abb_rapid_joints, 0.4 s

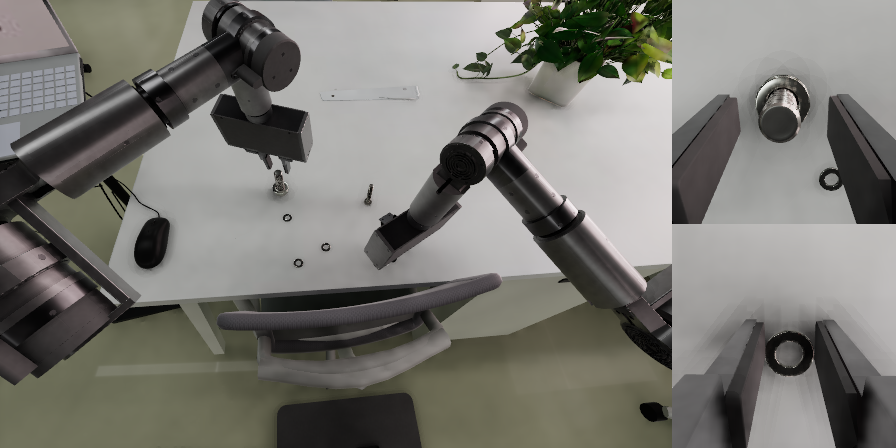R joints 145 -96 -129 -65 29 104 10, 466 -67 13, 10 6 -99, 50 -87 0, 19. L joints -141 -96 144 -60 -31 87 -29, 648 151 85, 19 -8 -98, -35 -94 1, 32. Camera 207 97 560, 52 -9 -85, -10 -99 5
T_ROB_R: MoveAbsJ [144.6,-96.0,-129.3,-64.9,28.9,104.1,10.5], vmax, fine, tool0;
T_ROB_R: g_MoveTo 19.1;
T_ROB_L: MoveAbsJ [-140.8,-96.1,144.0,-59.7,-31.1,86.6,-28.6], vmax, fine, tool0;
T_ROB_L: g_MoveTo 32.1;

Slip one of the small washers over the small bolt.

T_ROB_R: MoveAbsJ [144.4,-95.6,-129.1,-66.3,29.1,105.2,10.9], vmax, fine, tool0;
T_ROB_R: g_MoveTo 15.0;
T_ROB_L: g_MoveTo 31.6;
